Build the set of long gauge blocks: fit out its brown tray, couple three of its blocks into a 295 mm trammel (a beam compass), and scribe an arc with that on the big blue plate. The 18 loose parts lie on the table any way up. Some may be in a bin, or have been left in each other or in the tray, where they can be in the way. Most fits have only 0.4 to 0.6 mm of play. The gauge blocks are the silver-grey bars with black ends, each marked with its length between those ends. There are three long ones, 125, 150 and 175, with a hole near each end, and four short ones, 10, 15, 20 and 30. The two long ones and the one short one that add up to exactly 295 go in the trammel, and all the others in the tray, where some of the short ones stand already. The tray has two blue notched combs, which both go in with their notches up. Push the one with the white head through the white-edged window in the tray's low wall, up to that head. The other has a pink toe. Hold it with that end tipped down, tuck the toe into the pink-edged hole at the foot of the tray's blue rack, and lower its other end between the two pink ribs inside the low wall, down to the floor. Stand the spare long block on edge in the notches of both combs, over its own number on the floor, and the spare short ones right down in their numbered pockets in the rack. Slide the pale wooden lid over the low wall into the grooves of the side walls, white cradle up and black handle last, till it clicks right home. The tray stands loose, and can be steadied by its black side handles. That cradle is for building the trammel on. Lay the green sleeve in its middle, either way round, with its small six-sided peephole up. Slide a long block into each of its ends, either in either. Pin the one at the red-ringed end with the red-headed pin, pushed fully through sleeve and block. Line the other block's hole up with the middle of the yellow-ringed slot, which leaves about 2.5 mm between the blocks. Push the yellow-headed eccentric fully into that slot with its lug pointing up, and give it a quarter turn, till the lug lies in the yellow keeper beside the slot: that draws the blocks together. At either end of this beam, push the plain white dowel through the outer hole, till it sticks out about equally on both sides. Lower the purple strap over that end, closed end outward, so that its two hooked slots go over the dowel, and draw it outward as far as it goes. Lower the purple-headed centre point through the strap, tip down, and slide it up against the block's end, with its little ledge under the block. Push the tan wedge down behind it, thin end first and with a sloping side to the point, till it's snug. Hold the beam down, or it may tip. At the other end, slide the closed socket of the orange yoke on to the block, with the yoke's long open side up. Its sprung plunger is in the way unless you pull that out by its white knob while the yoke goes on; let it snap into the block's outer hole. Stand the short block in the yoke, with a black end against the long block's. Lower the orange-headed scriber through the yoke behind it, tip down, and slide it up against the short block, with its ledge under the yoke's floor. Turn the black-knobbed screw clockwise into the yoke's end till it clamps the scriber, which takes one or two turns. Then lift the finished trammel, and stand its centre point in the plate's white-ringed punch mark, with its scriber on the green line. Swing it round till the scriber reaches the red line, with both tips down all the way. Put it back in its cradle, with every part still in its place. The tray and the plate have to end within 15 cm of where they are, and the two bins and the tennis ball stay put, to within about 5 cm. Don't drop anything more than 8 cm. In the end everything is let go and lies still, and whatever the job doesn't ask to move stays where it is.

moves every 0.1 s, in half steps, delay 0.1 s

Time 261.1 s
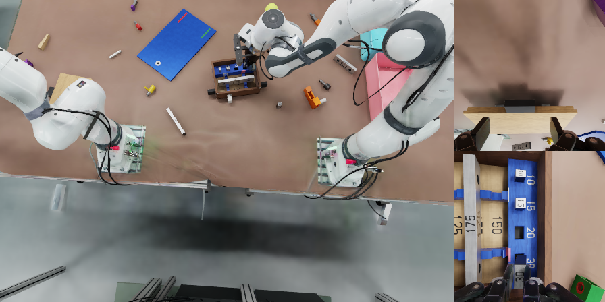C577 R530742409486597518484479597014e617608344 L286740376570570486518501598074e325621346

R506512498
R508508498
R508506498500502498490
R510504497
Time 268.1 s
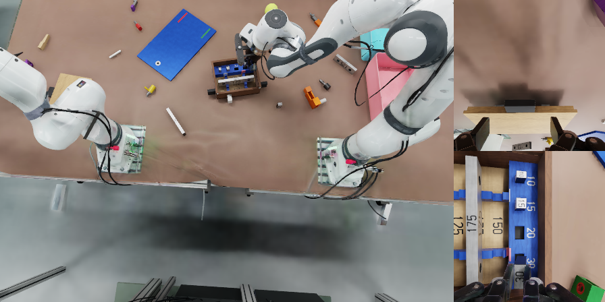C577 R530742408483597518485479597014e618608344 L286740376570570486518501598074e325621346

R496510500498498508490
R500514498
R504512494
R505506490
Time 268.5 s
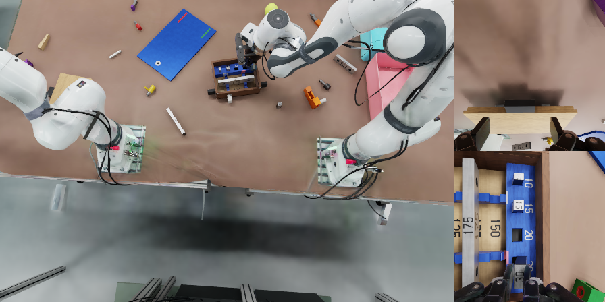C577 R529743409480596518485479597014e618608346 L286740376570570486518501598074e325621346

R507502490
R511500489
R511500489498498498490
R513500489496498496490
R512500491492498492490
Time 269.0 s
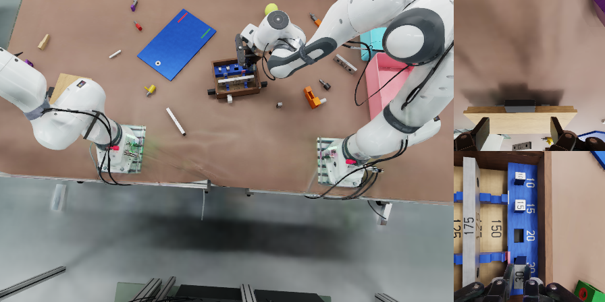C577 R529744409480596517485480597014e618609346 L286740376570570486518501598074e325621346

R510502493485500489490
R504502496481500487490
R500504500479502487490
R498506502479502487490
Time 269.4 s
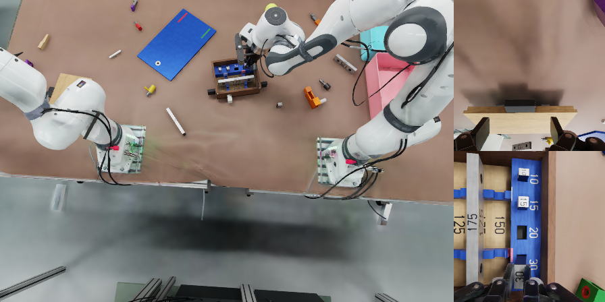C577 R530744408484598513483485597014e619609347 L286740376570570486518501598074e325621346

R494508500477500489490
R490508499477500489490
R490510497477500491490
R490508495482500493490
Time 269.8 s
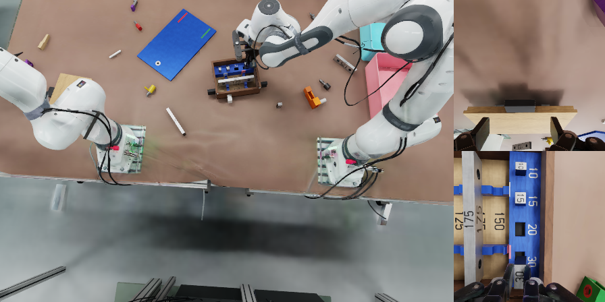C577 R531744410491599506483493598014e618611350 L286740376570570486518501598074e325621346

R492508492486500497490
R491508490490500501490
R493508488490500501490
R495508486490500501490
